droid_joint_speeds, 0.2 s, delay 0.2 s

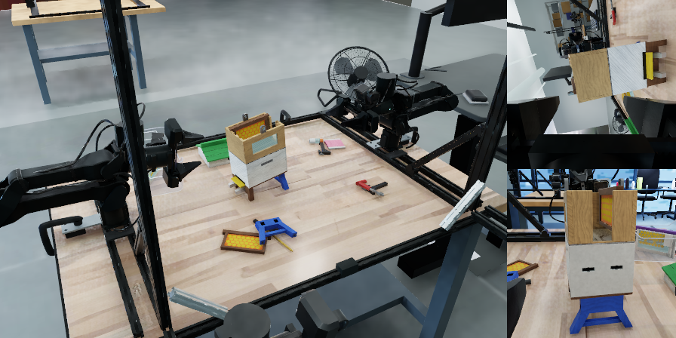R joints 4 4 0 0 6 1, 2 -223 191, 4 100 -5, 100 -4 0, 80. L joints 4 5 0 -1 1 -82, 9 220 186, 4 -99 -10, 15 11 -98, 80. Camera -937 524 731, 76 -38 -52, -44 -90 0

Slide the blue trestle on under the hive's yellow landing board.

[0.19, 0.46, 0.15, -0.16, -0.21, 0.03, 0.00, -0.39, 0.78, 0.50, -0.59, -0.11, -0.05, 0.00]
